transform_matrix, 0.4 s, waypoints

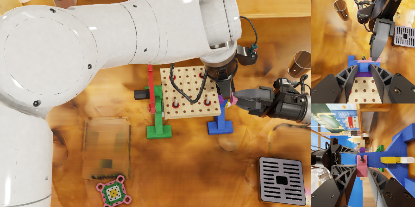R 397 -183 127, 23 97 1, -1 1 -100, 25. L 430 -152 144, 1 -33 -95, -100 -3 0, 38. Camera 94 39 784, 42 -1 -91, -4 -100 0
right matrix: 0.973 -0.008 0.232 0.397 -0.232 0.012 0.973 -0.183 -0.010 -1.000 0.010 0.127; gripper: 0.025
left matrix: 0.030 -1.000 0.011 0.430 -0.945 -0.031 -0.327 -0.152 0.327 0.000 -0.945 0.144; gripper: 0.038

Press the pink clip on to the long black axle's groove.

right matrix: 0.972 -0.005 0.235 0.400 -0.235 0.009 0.972 -0.184 -0.007 -1.000 0.007 0.128; gripper: 0.000
left matrix: 0.029 -1.000 0.006 0.428 -0.945 -0.029 -0.326 -0.152 0.326 0.004 -0.945 0.144; gripper: 0.000
